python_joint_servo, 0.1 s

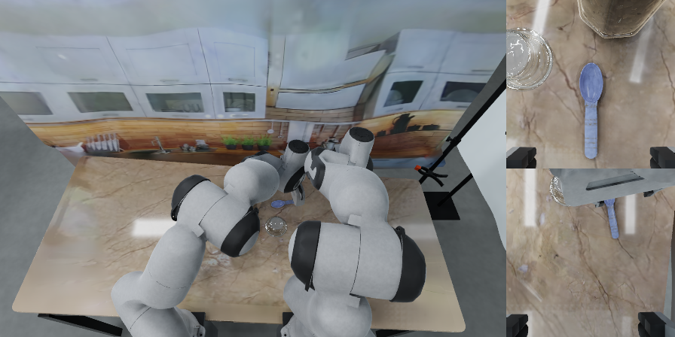R joints -46 -9 31 -143 6 135 -66, 441 -341 255, 0 0 -100, 100 2 0, 78. L joints -46 36 8 -104 -8 140 -92, 506 -189 116, 0 -2 -100, 97 22 -1, 78. Camera -117 -39 1191, 56 0 -83, 0 -100 0
right.servo_j([-0.798, -0.155, 0.539, -2.491, 0.109, 2.352, -1.149])
right.gripper.move(0.078)
left.servo_j([-0.810, 0.623, 0.135, -1.814, -0.140, 2.435, -1.600])
left.gripper.move(0.078)

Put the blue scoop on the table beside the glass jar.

left.servo_j([-0.817, 0.607, 0.142, -1.829, -0.121, 2.423, -1.618])
